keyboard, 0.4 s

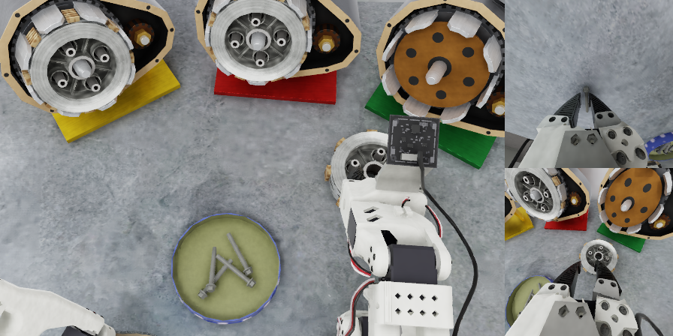R 133 449 203, 5 67 74, 100 1 -7, 22. L -316 553 130, 1 100 4, 75 -3 66, 10. Camera 567, 1 91 42, 100 -1 0

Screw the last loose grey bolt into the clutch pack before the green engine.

L> a1 r1 x10
